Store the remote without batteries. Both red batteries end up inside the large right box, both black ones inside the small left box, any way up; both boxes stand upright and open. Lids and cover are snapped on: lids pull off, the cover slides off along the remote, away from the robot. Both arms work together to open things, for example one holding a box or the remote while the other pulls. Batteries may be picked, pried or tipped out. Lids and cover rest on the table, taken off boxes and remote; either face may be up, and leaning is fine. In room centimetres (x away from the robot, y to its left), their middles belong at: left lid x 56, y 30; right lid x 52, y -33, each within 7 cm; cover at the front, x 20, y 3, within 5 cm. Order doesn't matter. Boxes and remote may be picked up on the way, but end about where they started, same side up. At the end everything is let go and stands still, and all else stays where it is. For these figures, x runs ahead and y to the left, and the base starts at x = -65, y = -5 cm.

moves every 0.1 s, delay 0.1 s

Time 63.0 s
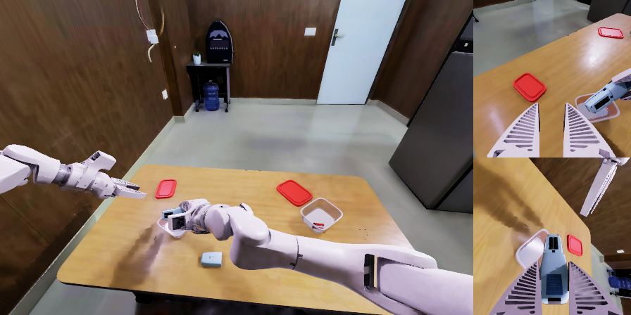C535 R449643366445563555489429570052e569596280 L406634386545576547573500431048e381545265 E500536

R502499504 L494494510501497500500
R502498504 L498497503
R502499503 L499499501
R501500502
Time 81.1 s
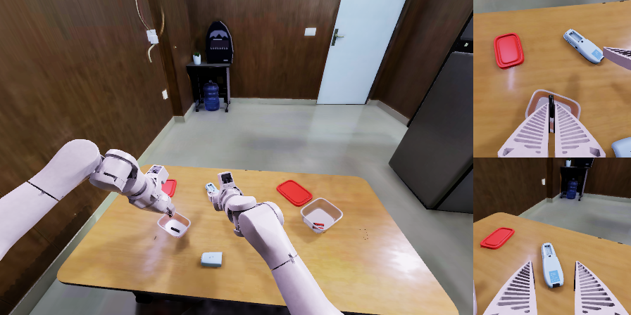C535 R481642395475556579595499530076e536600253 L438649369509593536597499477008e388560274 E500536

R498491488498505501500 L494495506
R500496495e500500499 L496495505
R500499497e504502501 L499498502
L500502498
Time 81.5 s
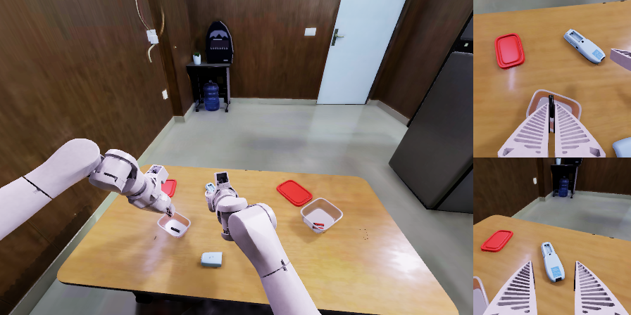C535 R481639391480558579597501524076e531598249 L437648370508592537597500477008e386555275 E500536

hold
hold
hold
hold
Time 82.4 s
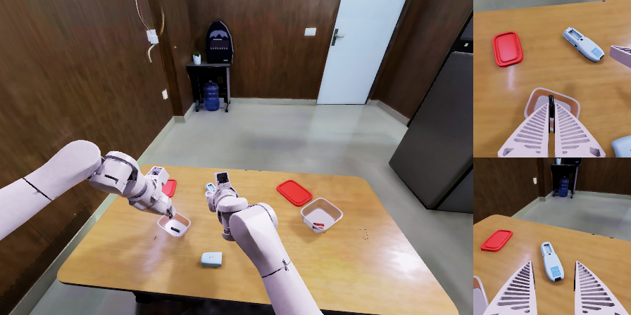C535 R481639391480558579597500524076e532598249 L438649368509593537597500477008e386555274 E500536

L502527492e497495497
L497522500
L498517504
L499515503
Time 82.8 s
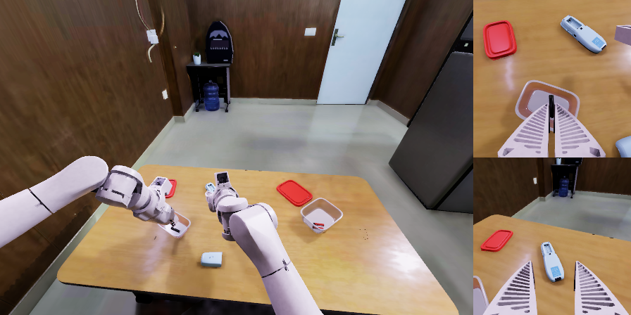C535 R481639391480558579597501524076e532598249 L439658366509593537597500477008e386555274 E500536

L499512502
L498507501500500500514e499497501
L498504500500500500514e499495501
L495498504501499501510
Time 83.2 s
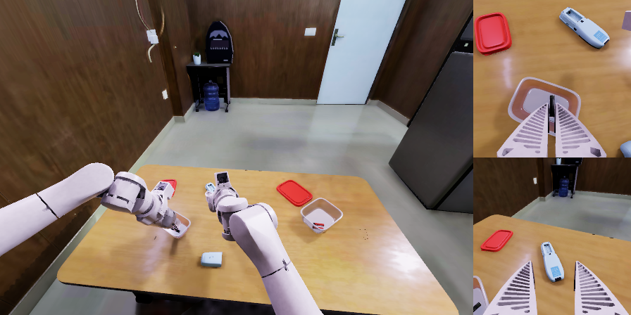C535 R481639391480558579597501524076e532598249 L440663365510593536597499477015e386556274 E500536

L497499503
hold
hold
hold
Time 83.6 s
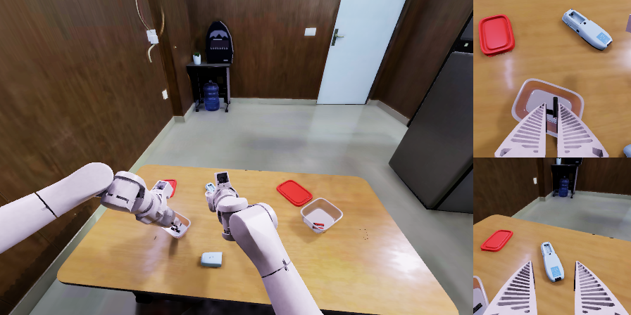C535 R481639391480558579597501524076e532598249 L439662366509593537597500477020e386555274 E500536

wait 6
L499493499
L499486497
L497470494500502500500
L495458492500503500500
L487453493500509501540
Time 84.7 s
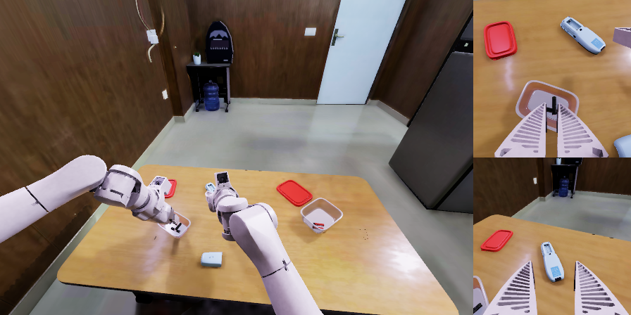C535 R481639391480558579597501524076e532598249 L439654365510592537597499477020e384551273 E500536

L481453494500515501540
L478461496500515501525
L480471496500513502507
L486482496499510502500
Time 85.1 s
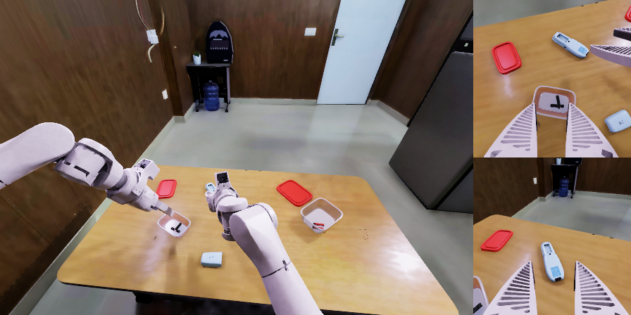C535 R481639391480558579597501524076e532598249 L434637364516592535591499460060e381539270 E500536

L491489496499506501500e498482498
L496494498e499486499
L496494503
L499497502
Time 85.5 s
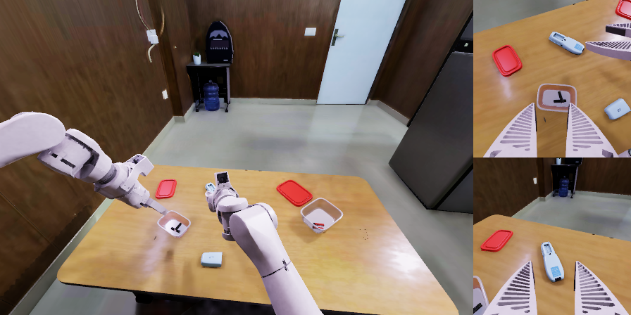C535 R481639391480558579597501524076e532598249 L431633363518593533588500453061e380533268 E500536

hold
hold
hold
hold
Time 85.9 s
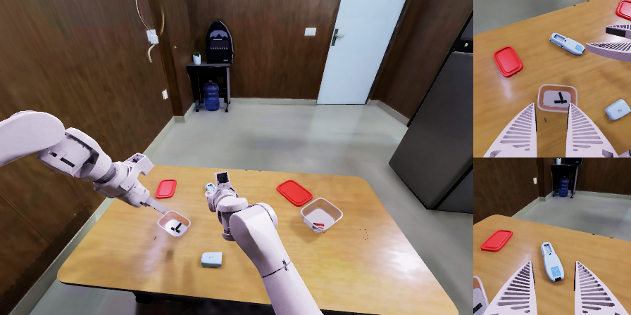C535 R481639391480558579597501524076e532598249 L430633363518593533588500453061e380533268 E500536

hold
hold
hold
hold
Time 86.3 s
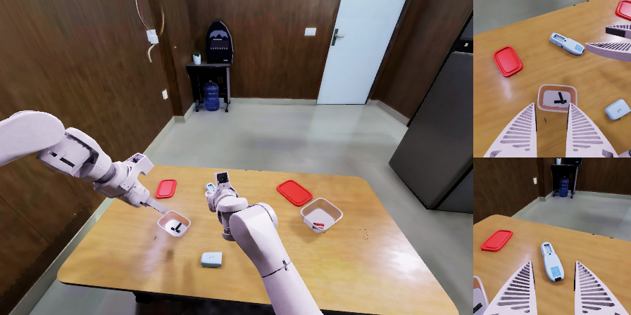C535 R481639391480558579597501524076e532598249 L430633363518593533588500453061e380533268 E500536

hold
hold
hold
hold
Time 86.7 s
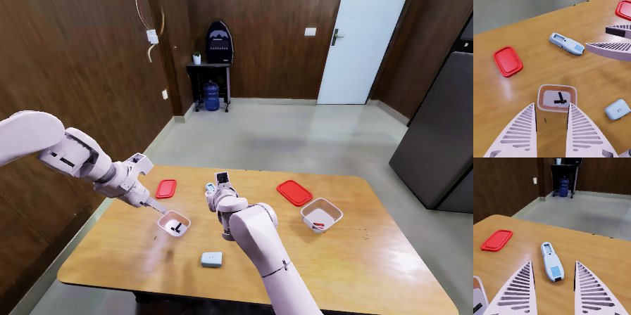C535 R481639391480558579597501524076e532598249 L430633363518593533588500453061e380533268 E500536

done
